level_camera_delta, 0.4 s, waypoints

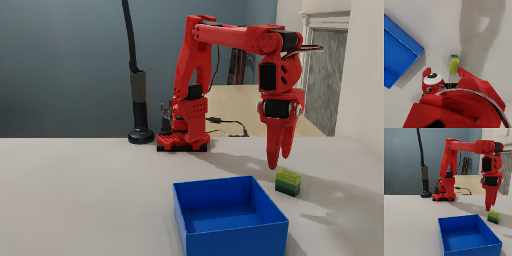R 124 178 413, 5 100 -6, 57 2 82, 41. Camera 240, 0 31 95, 100 1 0

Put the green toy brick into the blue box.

R515506504506506504499
